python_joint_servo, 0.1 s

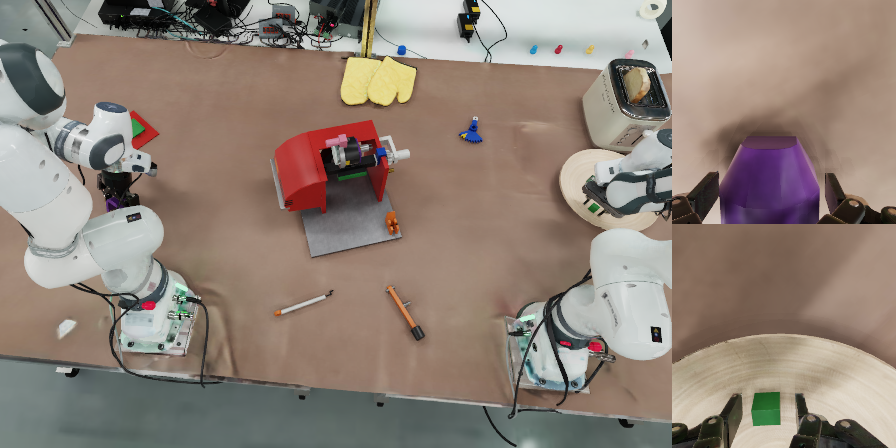R joints -93 13 58 -154 -47 161 -124, 375 -710 41, 6 -8 -99, 71 71 -1, 44. L joints 29 7 -3 -157 41 143 19, 239 718 15, -40 25 -88, -49 -87 -2, 85. Camera -283 28 1110, 44 3 -90, 9 -100 1
right.servo_j([-1.618, 0.234, 1.012, -2.687, -0.820, 2.813, -2.171])
right.gripper.move(0.044)
left.servo_j([0.505, 0.128, -0.053, -2.744, 0.708, 2.502, 0.330])
left.gripper.move(0.085)

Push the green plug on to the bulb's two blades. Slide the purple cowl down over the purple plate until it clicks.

right.servo_j([-1.629, 0.232, 1.025, -2.686, -0.804, 2.800, -2.185])
right.gripper.move(0.004)
left.servo_j([0.506, 0.119, -0.056, -2.747, 0.700, 2.497, 0.337])
left.gripper.move(0.045)
